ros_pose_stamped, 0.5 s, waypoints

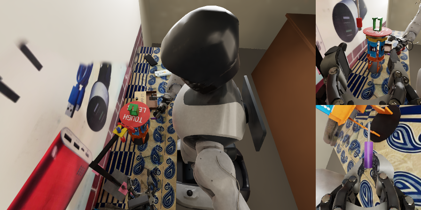R 230 -189 87, 46 83 -33, 44 -53 -72, 14. L 256 254 374, 37 -92 16, -93 -37 0, 68. Camera 168 380 1055, 5 -57 -82, -100 -9 0
right_pose: {position: {x: 0.2301, y: -0.1891, z: 0.0866}, orientation: {x: -0.811, y: -0.079, z: -0.329, w: 0.478}}
right_gripper: {position: 0.0140}
left_pose: {position: {x: 0.2565, y: 0.2541, z: 0.3743}, orientation: {x: 0.539, y: -0.363, z: 0.629, w: 0.427}}
left_gripper: {position: 0.0677}

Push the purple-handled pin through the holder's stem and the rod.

right_pose: {position: {x: 0.2125, y: -0.0890, z: 0.0832}, orientation: {x: -0.713, y: 0.150, z: -0.283, w: 0.624}}
right_gripper: {position: 0.0000}
left_pose: {position: {x: 0.2564, y: 0.2541, z: 0.3743}, orientation: {x: 0.539, y: -0.363, z: 0.630, w: 0.427}}
left_gripper: {position: 0.0681}
